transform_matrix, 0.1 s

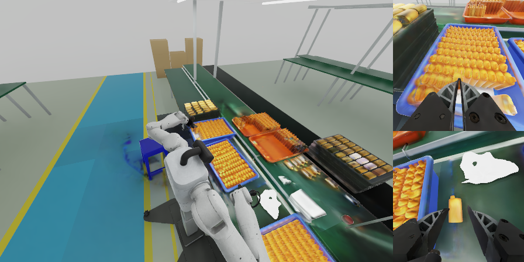R 359 -156 69, 55 13 -82, -15 -96 -24, 47. L 355 624 125, 71 -2 -71, -3 -100 0, 5. Camera -131 -337 1024, 34 67 -67, 89 -45 0
right matrix: 0.821 -0.147 0.552 0.359 -0.256 -0.958 0.126 -0.156 0.511 -0.245 -0.824 0.069; gripper: 0.047
left matrix: 0.707 -0.033 0.707 0.355 -0.023 -0.999 -0.023 0.624 0.707 0.000 -0.707 0.125; gripper: 0.005

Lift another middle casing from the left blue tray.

right matrix: 0.798 -0.136 0.587 0.364 -0.252 -0.960 0.119 -0.166 0.547 -0.243 -0.801 0.081
left matrix: 0.706 -0.034 0.707 0.355 -0.026 -0.999 -0.023 0.624 0.708 -0.002 -0.706 0.136; gripper: 0.000
